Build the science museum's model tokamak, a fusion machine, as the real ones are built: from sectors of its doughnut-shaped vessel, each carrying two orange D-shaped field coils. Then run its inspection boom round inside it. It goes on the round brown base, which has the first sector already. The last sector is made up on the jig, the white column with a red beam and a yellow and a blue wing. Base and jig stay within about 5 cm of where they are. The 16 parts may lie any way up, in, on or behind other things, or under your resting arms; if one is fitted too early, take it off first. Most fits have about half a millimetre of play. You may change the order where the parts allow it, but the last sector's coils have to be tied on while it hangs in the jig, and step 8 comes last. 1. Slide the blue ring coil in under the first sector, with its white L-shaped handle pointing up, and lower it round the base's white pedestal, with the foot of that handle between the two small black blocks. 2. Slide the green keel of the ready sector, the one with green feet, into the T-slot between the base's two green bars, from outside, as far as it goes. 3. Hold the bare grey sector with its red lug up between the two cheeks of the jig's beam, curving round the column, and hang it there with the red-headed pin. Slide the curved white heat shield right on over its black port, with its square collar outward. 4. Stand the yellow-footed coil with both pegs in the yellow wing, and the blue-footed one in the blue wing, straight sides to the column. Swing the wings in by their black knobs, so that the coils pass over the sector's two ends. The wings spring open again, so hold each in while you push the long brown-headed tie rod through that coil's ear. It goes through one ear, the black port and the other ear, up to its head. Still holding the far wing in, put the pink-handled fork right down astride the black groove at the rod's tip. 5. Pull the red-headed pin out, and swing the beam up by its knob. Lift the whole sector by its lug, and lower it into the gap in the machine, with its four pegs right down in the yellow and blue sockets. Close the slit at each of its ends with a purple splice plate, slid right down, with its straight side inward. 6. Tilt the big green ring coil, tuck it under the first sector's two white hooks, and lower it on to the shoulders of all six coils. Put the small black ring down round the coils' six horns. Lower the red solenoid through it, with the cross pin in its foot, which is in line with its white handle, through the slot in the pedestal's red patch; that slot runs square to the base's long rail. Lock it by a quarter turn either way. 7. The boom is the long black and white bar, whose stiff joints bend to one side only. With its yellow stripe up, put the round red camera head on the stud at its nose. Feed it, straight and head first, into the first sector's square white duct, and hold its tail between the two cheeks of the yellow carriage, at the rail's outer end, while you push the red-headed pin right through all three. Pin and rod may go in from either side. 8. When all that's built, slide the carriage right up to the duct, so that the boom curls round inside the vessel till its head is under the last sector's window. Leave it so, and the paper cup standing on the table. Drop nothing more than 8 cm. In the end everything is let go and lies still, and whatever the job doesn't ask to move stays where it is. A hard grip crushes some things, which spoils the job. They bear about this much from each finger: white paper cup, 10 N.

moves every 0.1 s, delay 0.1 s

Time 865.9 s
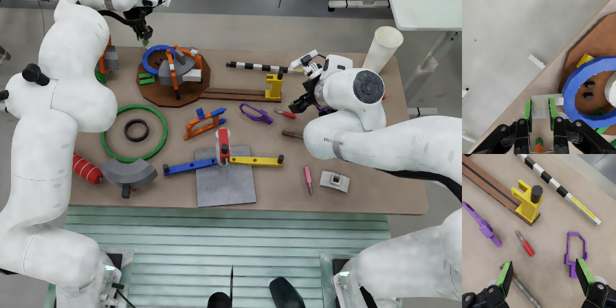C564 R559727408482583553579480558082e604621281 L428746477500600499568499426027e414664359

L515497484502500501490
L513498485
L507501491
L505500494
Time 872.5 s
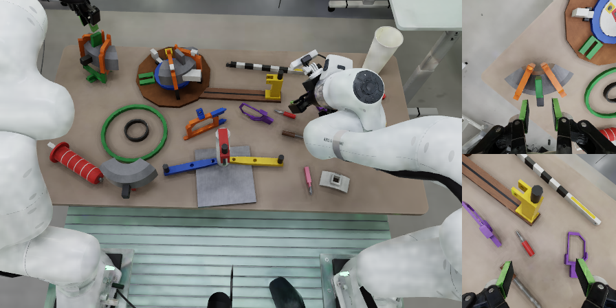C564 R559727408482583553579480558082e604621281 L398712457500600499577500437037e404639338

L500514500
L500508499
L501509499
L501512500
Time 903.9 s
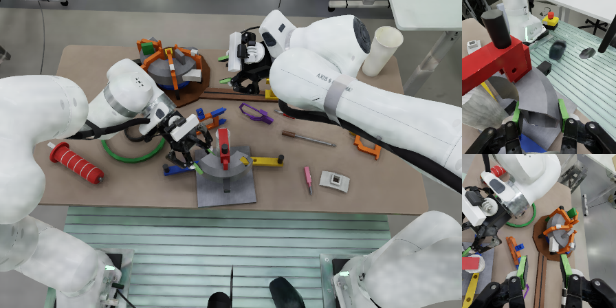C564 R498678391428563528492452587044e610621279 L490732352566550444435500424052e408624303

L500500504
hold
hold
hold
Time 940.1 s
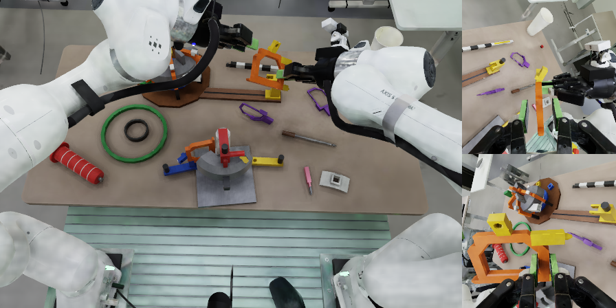C564 R535686395434561543574563524016e624626263 L515662397574563523566439457038e404623283

L518515507
L514510506
L510505504
L510506504501500498500
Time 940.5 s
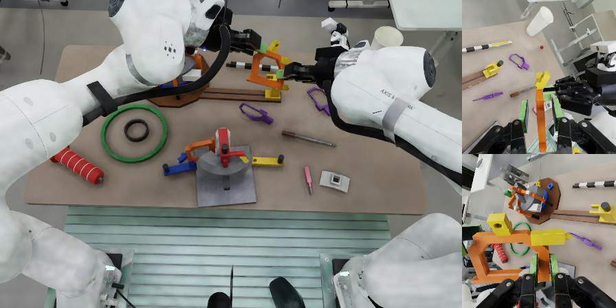C564 R535686395434561543574563524016e624626263 L521668399574563523566439456038e406623287

L509506504
L507505502
L506504502
L506503503
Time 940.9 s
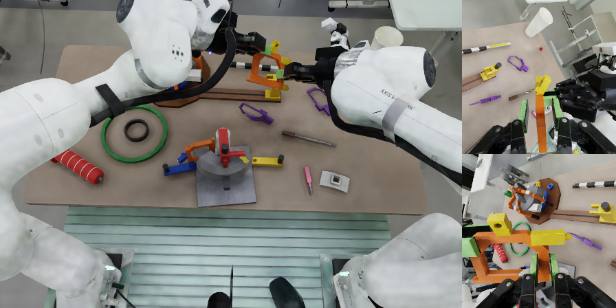C564 R535686395434561543574563524016e624626263 L524670400575562524565438456038e408623289

L508504503
L505503502
L503501501
hold
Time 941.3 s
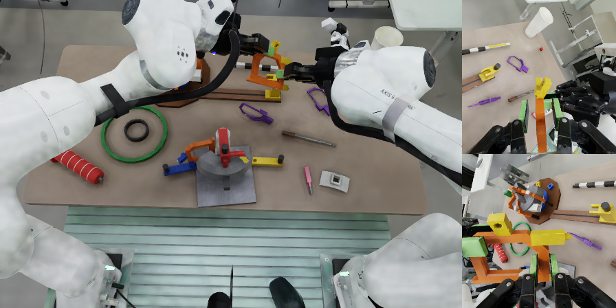C564 R535686395434561543574563524016e624626263 L526671400575562524565438456038e408623291

L501499501500501500462
L501499501500501500462
L501500501499500500465
L500501501500500500475
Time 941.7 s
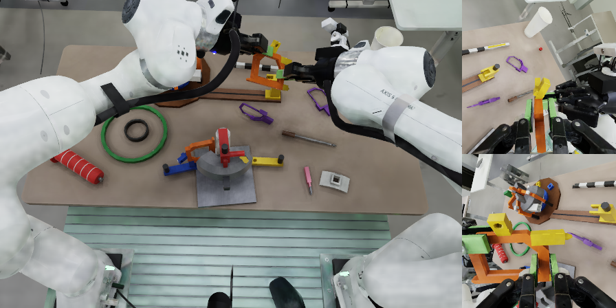C564 R535686395434561543574563524016e624626263 L526671400575562524565438455020e408623291

L500500500500500500485
L501499499500500500486
L501500499500500500486
L501500499500500500486
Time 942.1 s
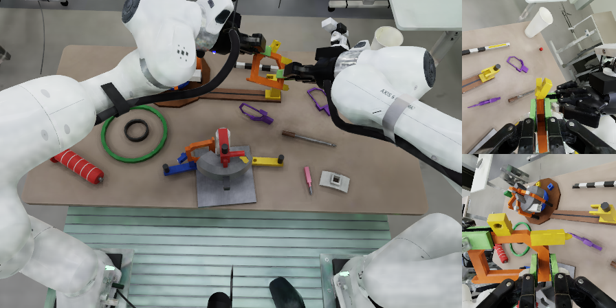C564 R535686395434561543574563524016e624626263 L526671401575562524565438456014e409623291

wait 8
R500500500500500500524
R500500500500500500524
R500500500500500500524
R500500500500500500517 L498499502
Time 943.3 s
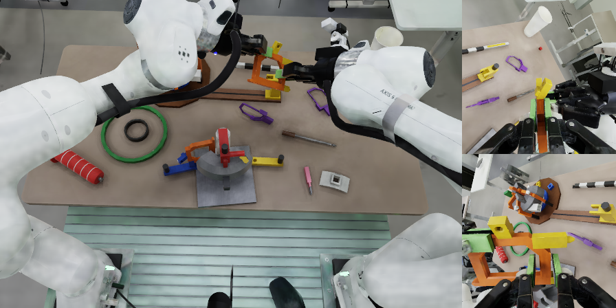C564 R535686395434561543574563524026e624626263 L527671400575562523565438455014e409623291

R512489493500500500509 L497500503
R524478485
R533471478
R531475476
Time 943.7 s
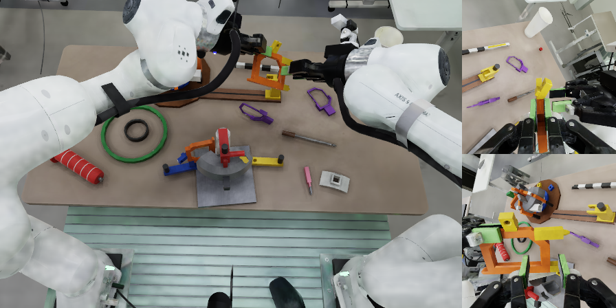C564 R541680392433561543574563524039e626629257 L526671400575562524565438456013e409623291

R516489488
R505498496
R499504502
R499501501
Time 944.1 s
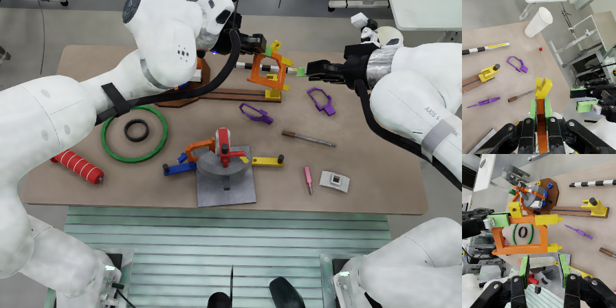C564 R547675387434561543574563524039e628633247 L526671400575562524565438456013e409623291

hold
hold
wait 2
R527504499496500493500 L496507487504514511490
R554507498491499486500 L493514475507528522490
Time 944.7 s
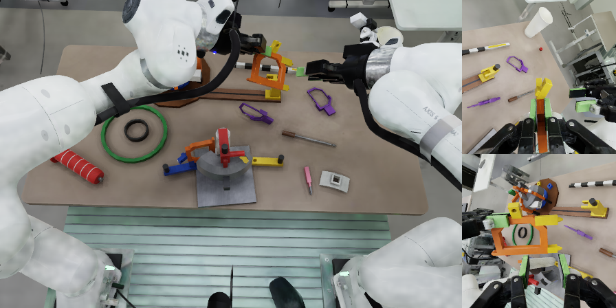C564 R548675387435563543575562524039e627633247 L526672399574563522565441452013e409623292

R564505497490499485500 L496533469507532527490
R549502497492498488500 L505550471508531525490
R527505500495498491500 L515567466508531524490
R521504502496499494500 L513562468508531524490
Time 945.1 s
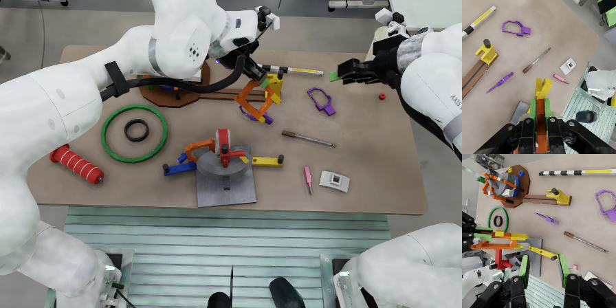C564 R569678386447578534585550519039e622633245 L525689386552586500550470419013e412624297

R510500501 L508557469509531525490
R504501500 L508558469509530525490
L503550472508526521490
L496540477506522518490
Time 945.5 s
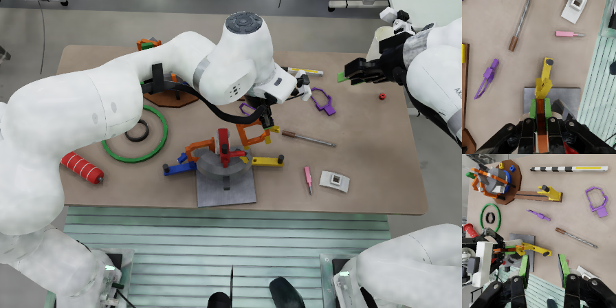C564 R573678386450580531586547518039e621632246 L528714372517598496515493401013e420627306

L489523486504515512490
L490515489503509507490
L495506495501504502490
L498502498
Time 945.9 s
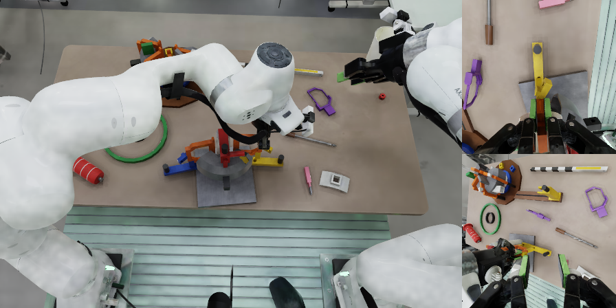C564 R573678386450580532586547518039e621632246 L525723366501600499496499400013e424628308

L502499500
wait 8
L500503500
L499506500
L499507501
